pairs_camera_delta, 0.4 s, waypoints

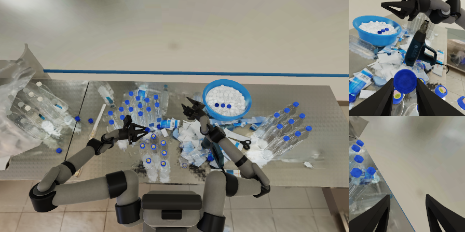R 61 -76 1090, -63 -65 43, 56 -76 -33, 44. L -149 76 1046, 93 -12 36, 34 67 -66, 28. Camera 1229, 2 -51 -86

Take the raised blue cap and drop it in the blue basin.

R: position x=-42 y=+40 z=-12 rotation rx=+7.6 ry=-9.4 rz=-2.0 grip=+1 | L: position x=+37 y=-50 z=-17 rotation rx=+1.2 ry=+7.4 rz=-3.8 grip=-11
